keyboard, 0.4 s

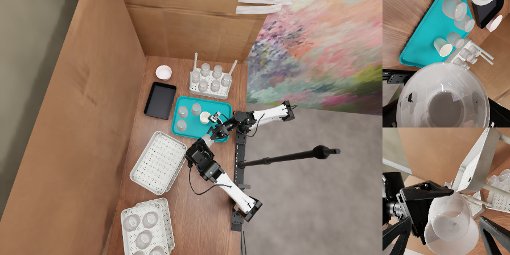R 100 988 220, -84 -8 -54, -26 93 27, 81. L 66 998 184, 5 72 69, -54 -57 62, 69. Camera 1310, 0 96 27, 100 0 0

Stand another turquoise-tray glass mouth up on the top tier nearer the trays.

R> d3 r3 w1 L> a2 r1 s1 x17
